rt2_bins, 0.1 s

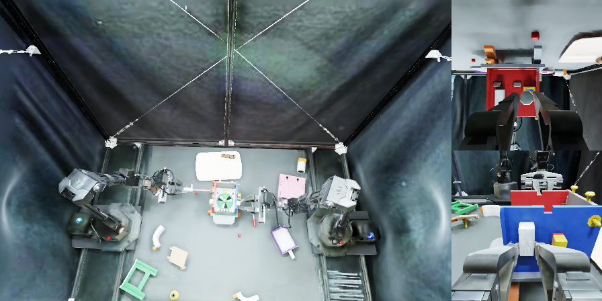R 94 -66 103, 4 98 -18, 100 -4 0, 18. L 159 179 98, -3 -93 -36, 100 -3 0, 15. Camera -212 12 1254, 44 -1 -90, 2 -100 2

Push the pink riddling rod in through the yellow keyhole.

0 128 128 128 128 128 128 255 128 128 128 128 128 128 255
